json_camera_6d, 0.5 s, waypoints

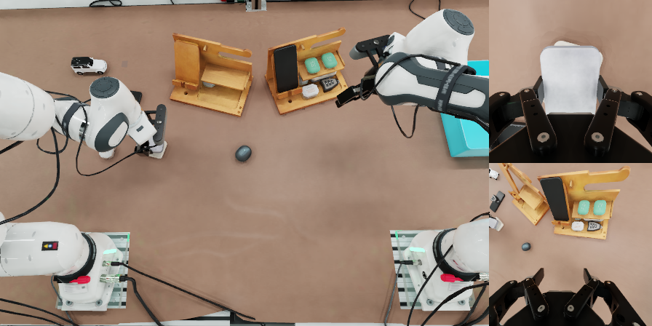R 303 -180 926, -29 23 93, 88 -33 35, 88. L -321 -67 1092, 4 33 94, -3 94 -33, 63. Camera 1045, -3 -32 -95
{"right": {"position": [0.303, -0.180, 0.926], "rotation": [-0.384, -0.917, 0.108, 0.877, -0.325, 0.354], "gripper": 0.088}, "left": {"position": [-0.321, -0.067, 1.092], "rotation": [0.999, 0.020, -0.045, -0.034, 0.943, -0.331], "gripper": 0.063}}

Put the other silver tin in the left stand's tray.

{"right": {"position": [0.303, -0.180, 0.926], "rotation": [-0.384, -0.917, 0.108, 0.877, -0.325, 0.354], "gripper": 0.088}, "left": {"position": [-0.207, -0.143, 1.058], "rotation": [0.987, 0.146, -0.071, -0.158, 0.962, -0.222], "gripper": 0.023}}
